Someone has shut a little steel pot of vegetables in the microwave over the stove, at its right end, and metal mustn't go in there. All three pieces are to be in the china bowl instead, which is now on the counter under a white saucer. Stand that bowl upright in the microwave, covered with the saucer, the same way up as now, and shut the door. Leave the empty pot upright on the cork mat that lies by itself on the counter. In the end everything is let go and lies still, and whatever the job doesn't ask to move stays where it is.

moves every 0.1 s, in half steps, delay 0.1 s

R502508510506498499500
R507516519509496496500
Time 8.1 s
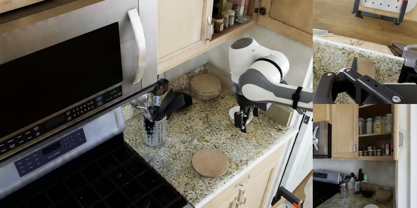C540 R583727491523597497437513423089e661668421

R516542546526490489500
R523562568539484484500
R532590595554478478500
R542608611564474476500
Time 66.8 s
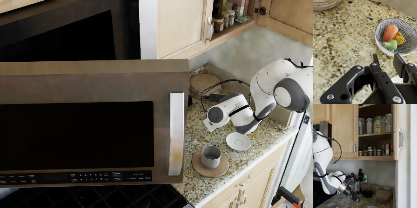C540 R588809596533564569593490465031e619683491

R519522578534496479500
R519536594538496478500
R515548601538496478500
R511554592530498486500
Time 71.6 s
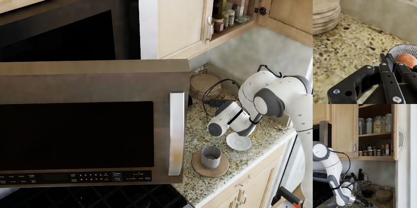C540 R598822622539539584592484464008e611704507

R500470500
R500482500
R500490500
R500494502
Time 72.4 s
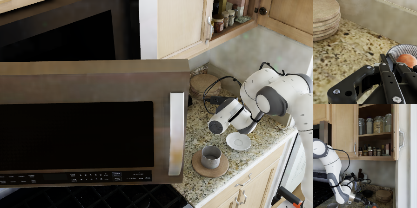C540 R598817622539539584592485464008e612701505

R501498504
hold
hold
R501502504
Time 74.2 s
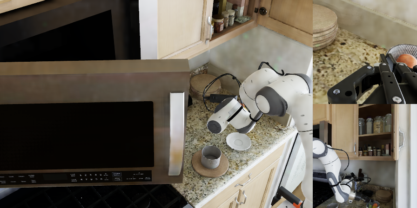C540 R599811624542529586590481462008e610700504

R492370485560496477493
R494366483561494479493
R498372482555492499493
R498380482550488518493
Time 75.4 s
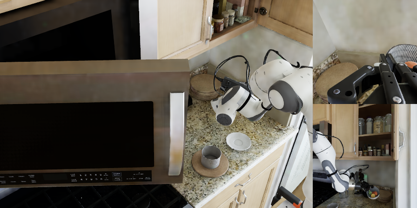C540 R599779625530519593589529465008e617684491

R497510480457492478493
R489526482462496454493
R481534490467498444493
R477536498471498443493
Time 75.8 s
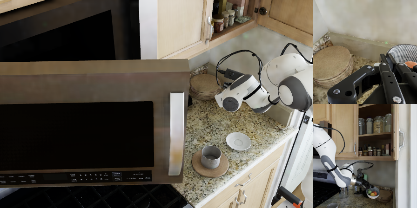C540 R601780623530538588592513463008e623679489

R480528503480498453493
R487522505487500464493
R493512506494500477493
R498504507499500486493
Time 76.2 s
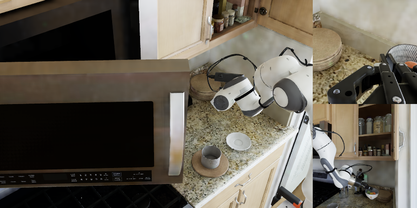C540 R598784622537541583593488465008e620682490

R499498504502502491493
R499496502503502495493
R499496502
hold
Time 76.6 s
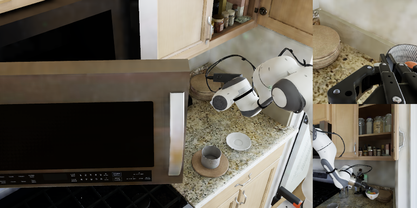C540 R598784623538541583593485465008e619683491

hold
R496500499
hold
hold
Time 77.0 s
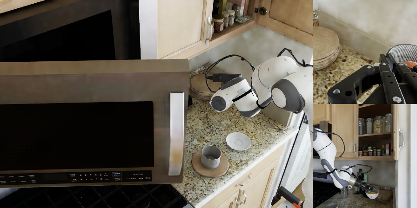C540 R598784623539539583592484464008e619683491

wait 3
R502492491
R501486481
R501464454
R500444428502500501493
R495414390
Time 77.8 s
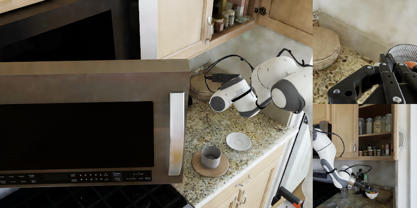C540 R597783622539539583592484464008e619682490

R492392360503496503493
R482378339501492504493
R476372331501488504493
R470372330500484502493
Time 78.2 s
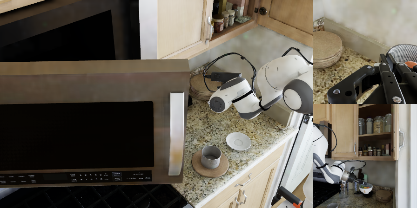C540 R592770607537538585593486465008e624673477

R465374334500482500493
R456380342500478500493
R449382348500476500493
R441386356500474498493
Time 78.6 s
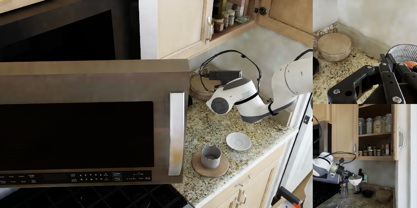C540 R582752586529538588596488474008e635665458

R437388363500472498493
R432388369501470498493
R431390371501470498493
R429392373501470498493
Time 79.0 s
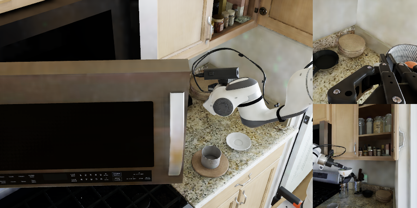C540 R569735568516538591598488488008e646663444

R428392376502470500493
R426392378502470500493
R427392380502470500493
R421392384501468498493
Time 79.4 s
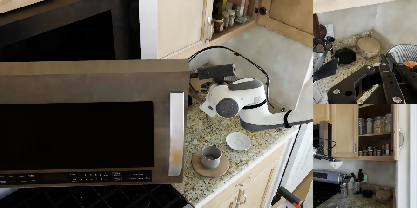C540 R555719549502538592599488503008e656664435

R416392387501466498493
R410392388502464500493
R406394389502462500493
R401398391500458500493
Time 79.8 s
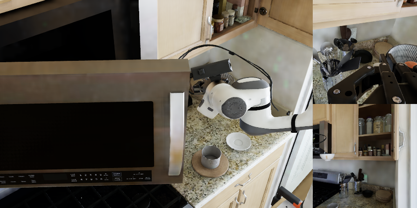C540 R542703531486538592597487520008e662666431

R394402390500454500493
R388404392500450500493
R386406390500446500493
R382410389500442502493
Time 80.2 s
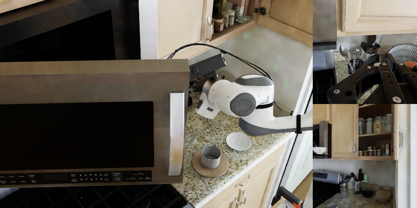C540 R526689514466538586590487542008e665666432

R378412390500440502493
R367420397500440502493
R360424403500440500493
R343434418500444500493
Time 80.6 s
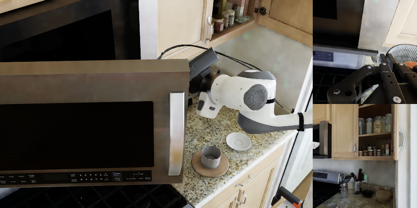C540 R510676495442538572574487566008e663666435

R330440429500448502493
R313454452500458502493
R300464468501464504493
R291478488501472504493
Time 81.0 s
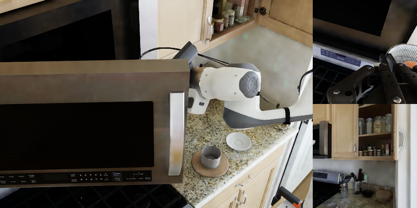C540 R489669484426538556556487582008e651664441

R286486502501478506493
R289488516500484506493
R293488523500486508493
R312486541502490508493
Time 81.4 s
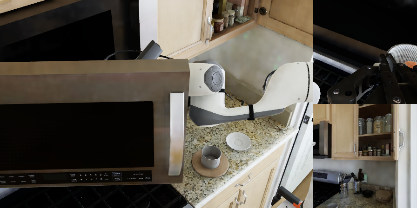C540 R462670483421539548547488587008e628666448

R330484555502492508493
R351482572503496505493
R368482589
R387480590503502503493
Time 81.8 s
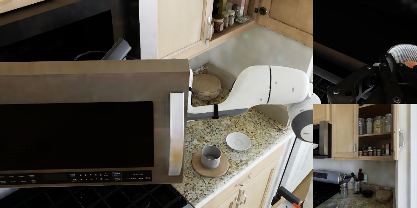C540 R440671490420539546545488589008e605675454

R398482585
R418490566
R434496550501500506493
R454502532501500506493
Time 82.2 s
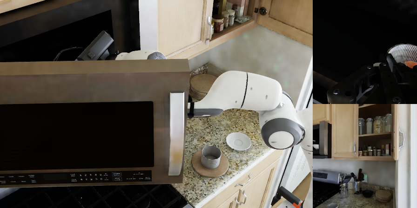C540 R428672502421540547546487588008e589688459

R472502519501500506493
R484496510501500506493
R491496504
R492496502
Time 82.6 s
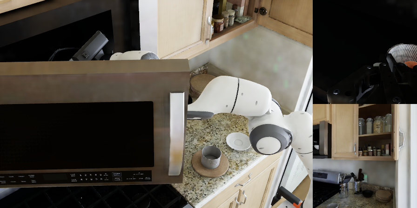C540 R424674505421539548547487588008e583696460

R494496501
R494496500
R496496499
R496496499
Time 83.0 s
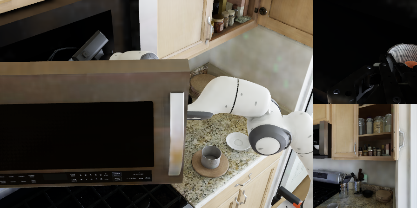C540 R424674505421538548547487588008e583696461

R496498499
R498498499
hold
hold
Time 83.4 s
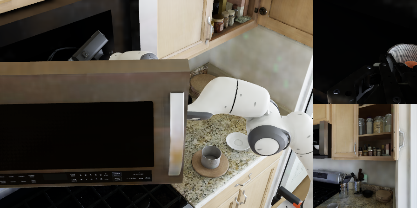C540 R423673505421538548547488588008e582697461

hold
R500498500500500500516
R500498500500500500516
R500498500500500500516
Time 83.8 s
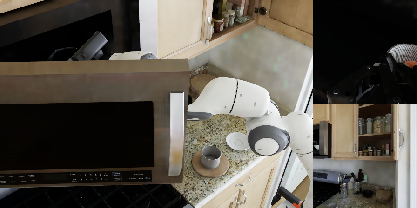C540 R423673505420538548547487588012e582697461

R500500502500500500507
R500504500
R500506500
R500506500
R500504500
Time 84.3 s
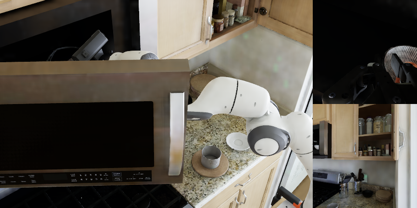C540 R423673505420537548547487588024e582697461

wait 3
R509492496
R516484492
R542464477
R567448465496500499500
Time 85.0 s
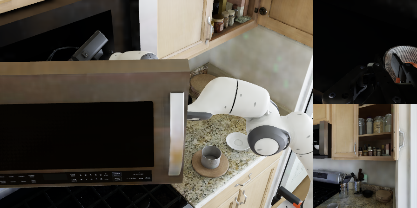C540 R423672504420537548546487588024e583696460

R607450449490500500500
R639462438484502500500
R675486442477510500500
R704520449471518499500
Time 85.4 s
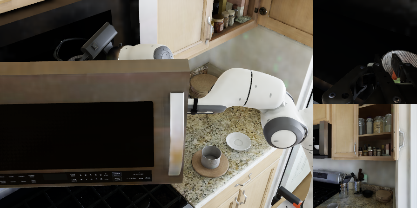C540 R433659497417534545545492589024e594684457

R720574472465532499500
R725634493458542498500
R722688523454552497500
R720714548452560498500
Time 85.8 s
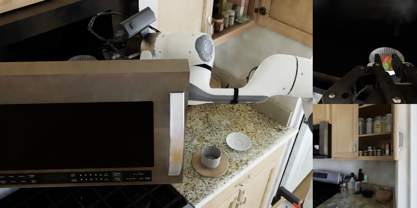C540 R459646491419531551556510583024e620668450

R716704572455568503500
R713658585460574514500
R703612595468578522500
R690590601474580527500
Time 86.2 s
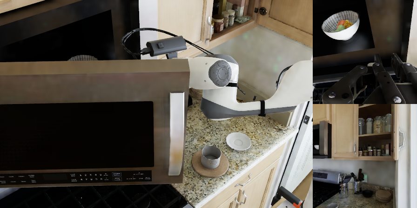C540 R485672500438542566578526557024e640663444

R673590607479580530500
R658594613481578530500
R645604610484576533500
R636612608484574535500
